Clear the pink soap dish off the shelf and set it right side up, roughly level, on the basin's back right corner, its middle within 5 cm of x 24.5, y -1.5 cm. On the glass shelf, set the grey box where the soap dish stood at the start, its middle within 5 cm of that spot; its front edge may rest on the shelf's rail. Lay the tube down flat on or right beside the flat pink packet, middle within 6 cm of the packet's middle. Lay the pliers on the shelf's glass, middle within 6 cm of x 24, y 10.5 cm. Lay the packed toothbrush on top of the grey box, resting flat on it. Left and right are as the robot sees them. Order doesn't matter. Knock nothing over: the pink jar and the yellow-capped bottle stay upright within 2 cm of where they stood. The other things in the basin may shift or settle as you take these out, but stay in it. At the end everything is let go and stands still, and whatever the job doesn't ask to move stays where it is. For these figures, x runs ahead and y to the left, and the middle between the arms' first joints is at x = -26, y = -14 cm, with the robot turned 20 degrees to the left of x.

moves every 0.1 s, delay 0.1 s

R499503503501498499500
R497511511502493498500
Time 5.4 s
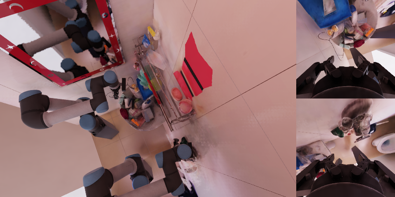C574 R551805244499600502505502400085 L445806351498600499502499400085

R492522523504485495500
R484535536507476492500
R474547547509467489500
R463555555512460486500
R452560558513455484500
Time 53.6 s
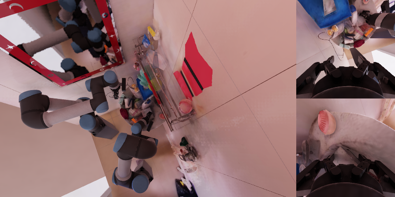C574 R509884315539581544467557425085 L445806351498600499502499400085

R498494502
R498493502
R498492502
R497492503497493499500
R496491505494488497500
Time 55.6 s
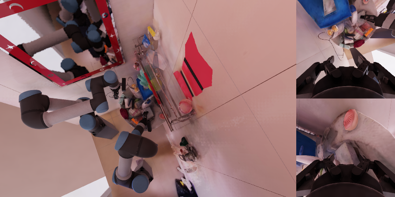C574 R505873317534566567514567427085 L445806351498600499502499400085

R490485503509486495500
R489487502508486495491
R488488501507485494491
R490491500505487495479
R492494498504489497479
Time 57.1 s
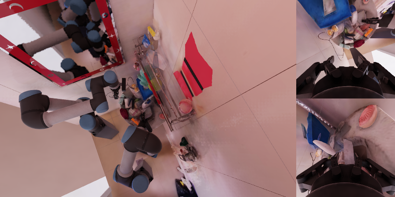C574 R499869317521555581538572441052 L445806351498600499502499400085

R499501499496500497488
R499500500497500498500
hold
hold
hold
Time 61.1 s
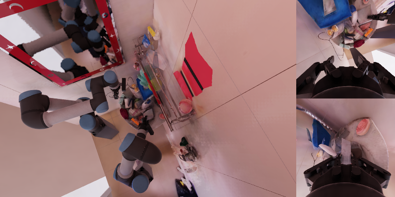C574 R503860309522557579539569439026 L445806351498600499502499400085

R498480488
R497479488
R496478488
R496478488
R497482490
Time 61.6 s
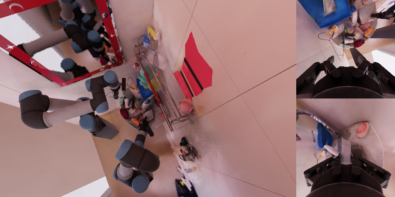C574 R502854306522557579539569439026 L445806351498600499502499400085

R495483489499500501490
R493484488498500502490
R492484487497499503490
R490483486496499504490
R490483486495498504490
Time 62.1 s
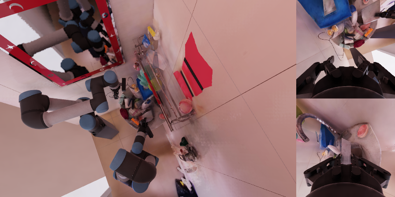C574 R500848303521559578538569438026 L445806351498600499502499400085

R489483486495498504490
R489483485495498505490
R489483485495498505490
R489482485495498505490
R489482485495498505490
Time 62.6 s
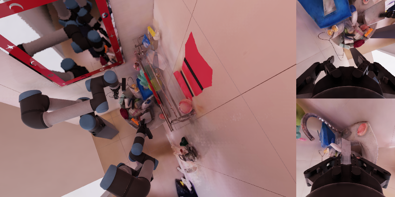C574 R497843299516563576536567436026 L445806351498600499502499400085

R489482485495498504490
R489483485496498504490
R489482485496498504490
R489482486496498504490
R489482486496498505490
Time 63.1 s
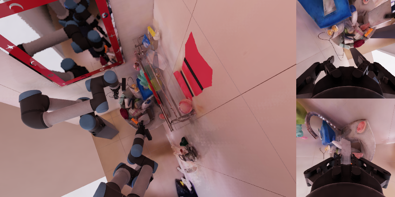C574 R493838295512568573534566433026 L445806351498600499502499400085

R490482486496498505490
R490481486496498505490
R490482486496499504490
R492486490497499503490
R495490493497499502490
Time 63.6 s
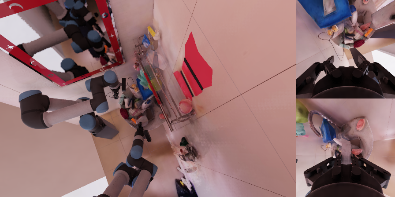C574 R490832291507571570532565431025 L445806351498600499502499400085

R497494496
R499497498
R500498499
hold
hold
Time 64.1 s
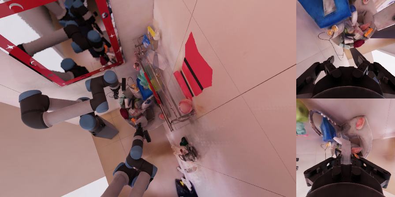C574 R489831290506572569532564430025 L445806351498600499502499400085

hold
hold
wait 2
R501496502
R504484509502501500490
R508465518503501500490
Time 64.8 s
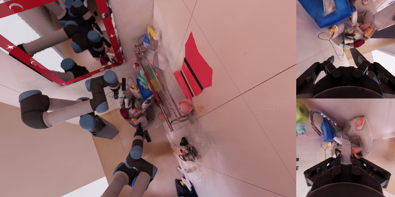C574 R490830290506572569532564430025 L445806351498600499502499400085

R512441527505502500490
R514414535506502500490
R514387538507503500490
R511363537509503500490
R507387527507502500490
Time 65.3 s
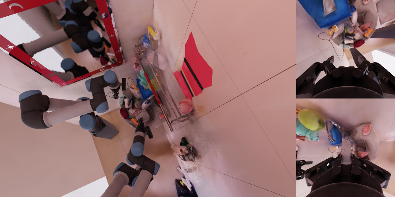C574 R494808300507568573530568433025 L445806351498600499502499400085

R502372519508502500490
R496358510508502500490
R495385504507502500490
R489367495508502500490
R483356483509502501490
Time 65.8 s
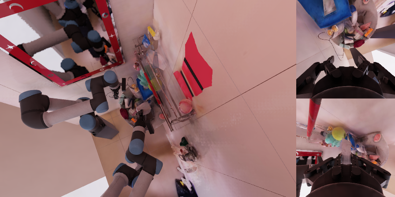C574 R495769305509562578529573438025 L445806351498600499502499400085

R484384483507502501490
R478373471508502501490
R472371460508502501490
R476398465506501501490
R472395456507501501490
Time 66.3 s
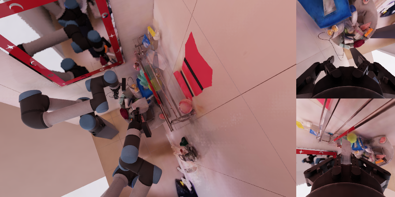C574 R489731298511555583527578444025 L445806351498600499502499400085

R470401450507501501490
R469405446507501501490
R470417448506501501490
R475437457505501501490
R483459471503500501490
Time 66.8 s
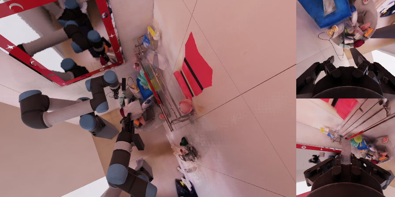C574 R481703283511550586526582449025 L445806351498600499502499400085

R489476482
R494488491
R497495496
R498498498
hold
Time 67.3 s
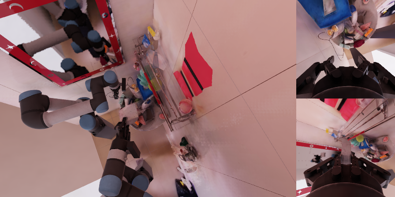C574 R478697279511548587526583450025 L445806351498600499502499400085

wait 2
R505498507499500500490
R520493524497500499490
R544487549493499499490
R574483574490498499490
R605482592489497500490
R592487576491498500490
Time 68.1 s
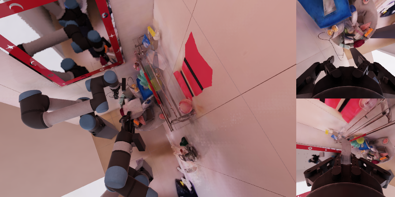C574 R489693291511553584527580446025 L445806351498600499502499400085

R611491576492497502490
R585495553494498502490
R598498552495498502490
R601500547496498503490
R592502539497499502490
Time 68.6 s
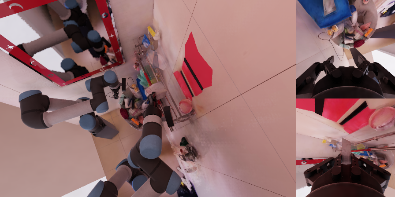C574 R518691310508559580527576441025 L445806351498600499502499400085

R569503527498499502490
R545503516
R526503509
R514502505
R508502503
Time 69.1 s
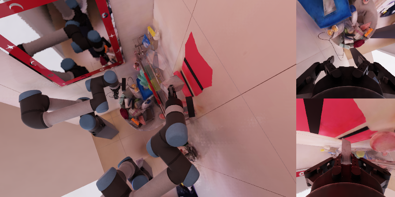C574 R534691317506561579526576440025 L445806351498600499502499400085

R505502502
R503502501
R501501501
hold
hold
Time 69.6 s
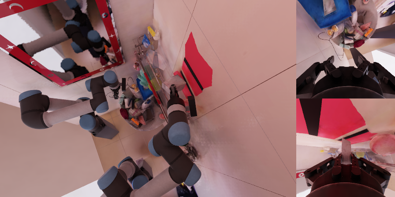C574 R535691317506561579526576440025 L445806351498600499502499400085

hold
R501505501
R504511502
R506516503
R507519503
R507519503
R505520502
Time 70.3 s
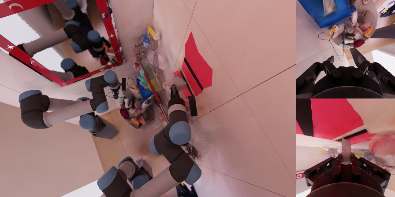C574 R537695318506561579526575440025 L445806351498600499502499400085

R503521501
R502522500
R501520499
R500517499
R500514499
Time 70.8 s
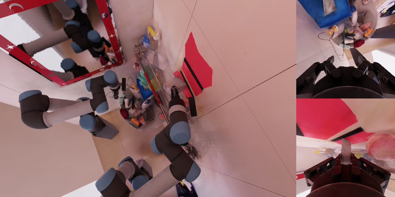C574 R538702319506561579526576440025 L445806351498600499502499400085

R500512499
R500511499
R500508498502503499514
R500506498503506498512
R501504496501509498515
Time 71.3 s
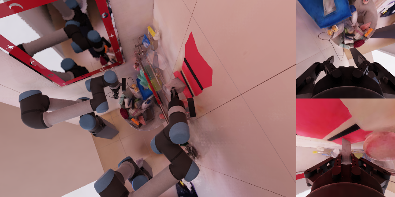C574 R538705319507560579526576440025 L445806351498600499502499400085

R501502494498511498515
R501501493496512498514
R501501492494512498506
R501501491493513499506
R501502491493514500505
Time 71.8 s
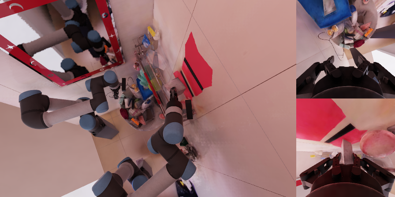C574 R539705317517563576520573435042 L445806351498600499502499400085

R502504491493515500506
R503506492493515501505
R503507492492516502506
R503507493491516504506
R503508493491517505506
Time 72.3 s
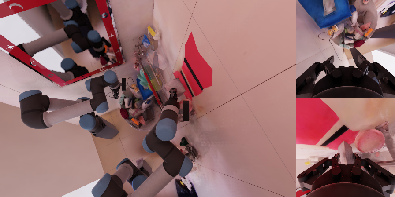C574 R540707314528568567509568427048 L445806351498600499502499400085

R503508494491517505506
R504509495490517506508
R504509496490517508508
R505510498489517509510
R505510498489517510510
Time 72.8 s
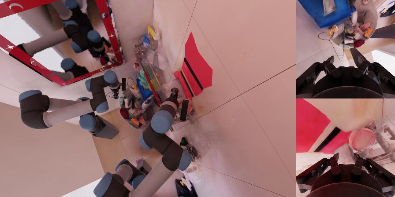C574 R541710313534577555491560421058 L445806351498600499502499400085

R502504497491513507506
R499498495494509505505
R496492493496505503500
R494488492498502502500
R493484492
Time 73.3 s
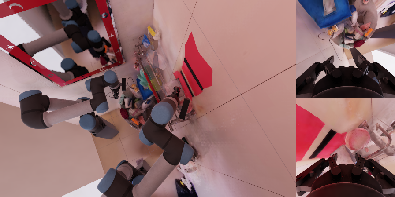C574 R542709311534582545478554418064 L445806351498600499502499400085

R492482492
R492480492
R492479492
R492478491
R492478491
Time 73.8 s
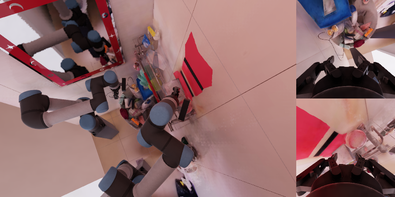C574 R540704309534583545478553418064 L445806351498600499502499400085

R492478491
R493480492
R495486495
R496491497
R498495499
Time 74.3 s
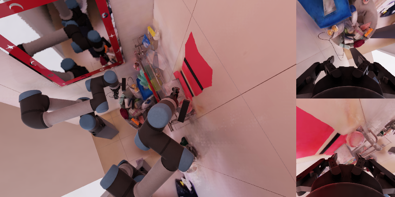C574 R538698307534583545478553418064 L445806351498600499502499400085

R498498500
hold
hold
hold
hold
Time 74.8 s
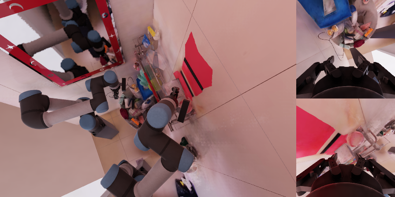C574 R537697307533583545478553418064 L445806351498600499502499400085

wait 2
R499501500
R496503500500498498500
R490506500501496497500
R482510500501493495500
R474515500501490494500
R467521499502487492500
R460528497502485491500
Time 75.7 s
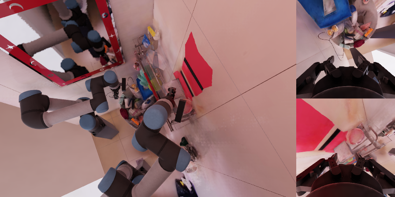C574 R533700307534581547485554417064 L445806351498600499502499400085

R454535495503483489500
R449542491503482488500
R444550488503480487500
R442557484503480487500
R440563480504479487500
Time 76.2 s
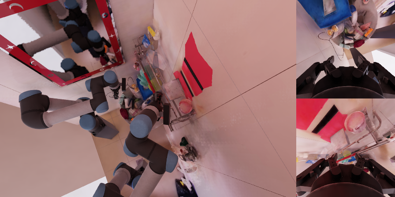C574 R518712306533576556507557418064 L445806351498600499502499400085

R441569476504479487500
R442573473504480487500
R445574470504480487500
R448574469504482487500
R453571469504483488500
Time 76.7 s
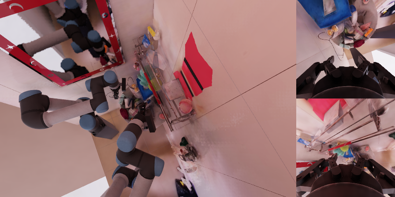C574 R501733298530570565531557424064 L445806351498600499502499400085

R459566470504485489500
R465559473504487491500
R473549477503490493500
R480536483502493495500
R488523488502495496500
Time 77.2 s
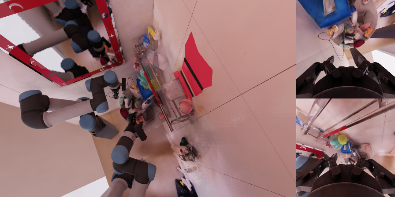C574 R489751291526565571546556432064 L445806351498600499502499400085

R493513493501497498500
R497506496
R499503498
hold
hold
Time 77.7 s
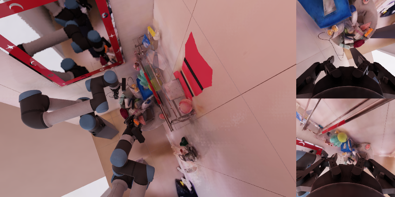C574 R488755289526564573549556433064 L445806351498600499502499400085

hold
R500503504
R500513517499497499500
R499530536497493498500
R497552558495488498500
R493576576493483498500
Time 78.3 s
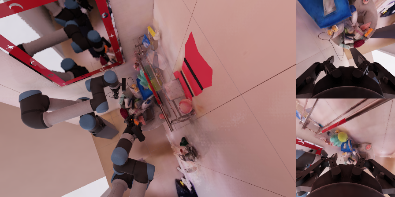C574 R488759294524564573552555435064 L445806351498600499502499400085

R489601588492479497500
R490585571493482498500
R486602571493480498500
R481617568492477498500
R483596552494481499500
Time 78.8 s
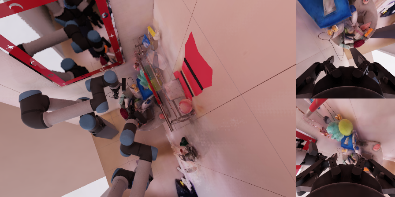C574 R485785317511569571565549442064 L445806351498600499502499400085

R478613549494479498500
R473624541494477499500
R477601530495481499500
R472611523495479499500
R469614514496479499500
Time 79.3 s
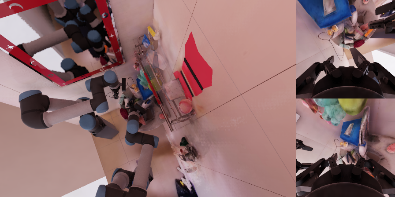C574 R479818330497573568578545455064 L445806351498600499502499400085

R466617506496478499500
R466611499497479500500
R469596494497482500500
R475572492498486500500
R483547493499491500500
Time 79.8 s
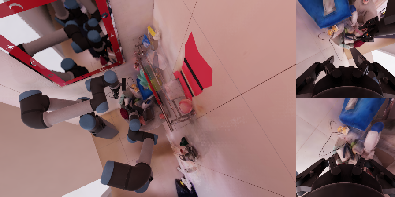C574 R470850332484575564585543471064 L445806351498600499502499400085

R489528495499494500500
R493515497499497500500
R496508499
R497505499
R498504500
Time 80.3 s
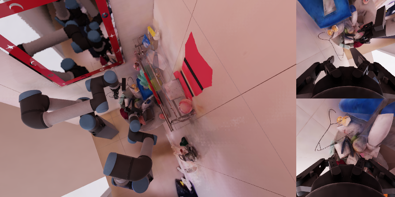C574 R467856330481576563587543475064 L445806351498600499502499400085

R498503500
R499502500
hold
hold
hold
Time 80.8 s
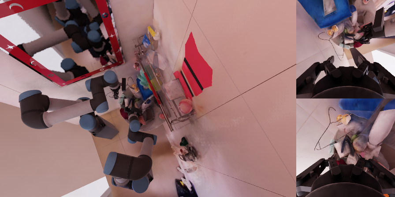C574 R467857330481576562587543475064 L445806351498600499502499400085

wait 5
R500503505
R500507509500499499500
R500511514499498498500
R499514516499497497500
R499516518498497497500
R498517518498496497500
R498518518498496497500
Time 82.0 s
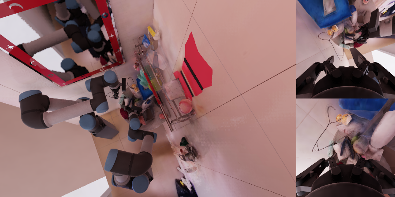C574 R467860335481577561588540476064 L445806351498600499502499400085

R498515514498497497500
R498514512498498498500
R497514510
R497515509
R496515509
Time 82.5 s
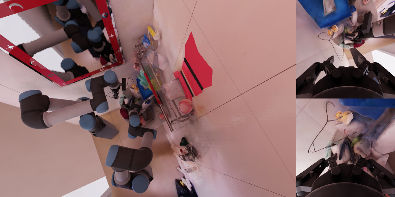C574 R467864339482578560590538477064 L445806351498600499502499400085

R497513507
R497510506
R498507503
R498505502
R499503501500500500460
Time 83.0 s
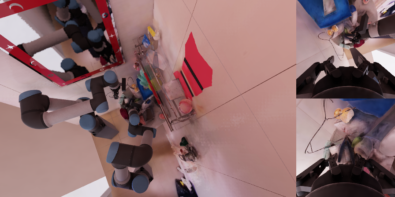C574 R466867341482578559590538477064 L445806351498600499502499400085

R499502500500500500460
R499502500500500500460
hold
R499501499500500500460
R499501499500500500460
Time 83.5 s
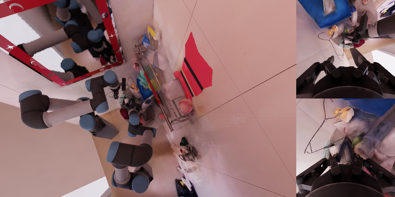C574 R466867341482578560590538477056 L445806351498600499502499400085

R499501499500500500460
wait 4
R500495497
R499490494
R499486493
R498485488
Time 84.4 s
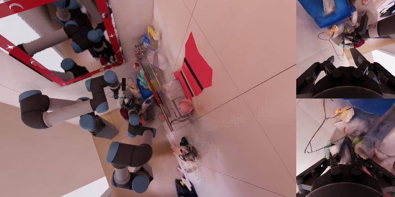C574 R466867340482578559590538477056 L445806351498600499502499400085

R497485485
R496486482
R496487480
R496487479
R496488479
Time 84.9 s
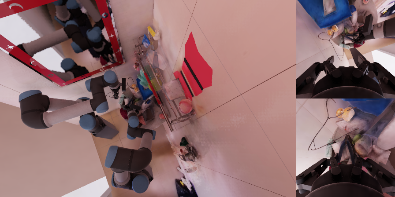C574 R464863335482579559590538477056 L445806351498600499502499400085

R496488479
R496488480
R497490485
R498486487
R499482489
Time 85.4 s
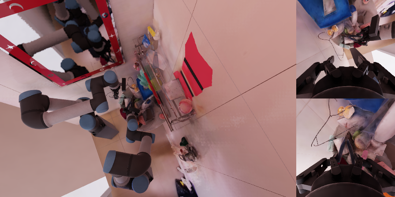C574 R463861329482579559590538477056 L445806351498600499502499400085

R500479490
R500476490
R500475490
R500474490
R500474490
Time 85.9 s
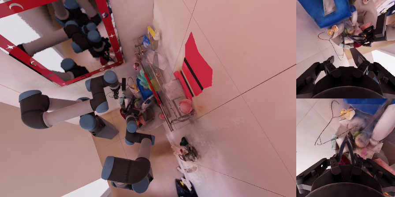C574 R462856326482579559590538477056 L445806351498600499502499400085

R501477491
R501482494
R502488496
R502492498
R502494500
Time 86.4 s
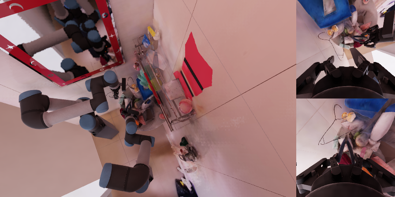C574 R462851323482579559590538477056 L445806351498600499502499400085

R502495500
R502496501
R502496501
R502497501
R501498501
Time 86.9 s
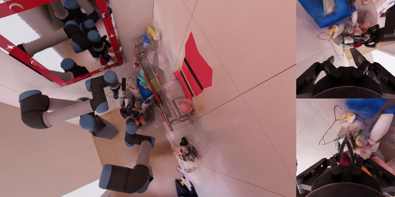C574 R462850323482578559590538477056 L445806351498600499502499400085

hold
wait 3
R501497501
R506486504501499499490
R512469507502499498490
R520448509504499497490
